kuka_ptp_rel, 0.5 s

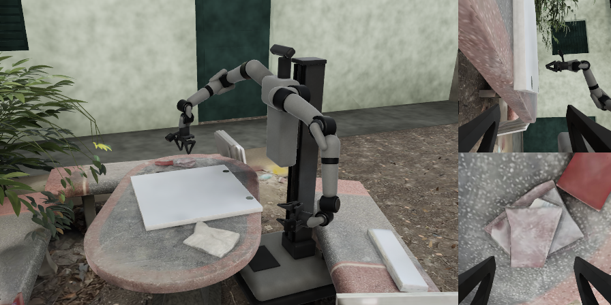R joints -39 67 -50 -96 63 67 -5, 379 -360 82, 1 0 -100, 35 -94 0, 73. L joints -4 82 -66 -67 106 10 -98, 170 376 41, 58 -81 -4, -5 -8 100, 60. Camera 854 1707 839, -31 -89 -34, -94 33 0

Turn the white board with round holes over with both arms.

R: GRIP(74.3)
L: PTP_REL {A1 5.14, A2 -1.49, A3 2.93, A4 -2.12, A5 2.63, A6 0.35, A7 1.51}
L: GRIP(59.3)
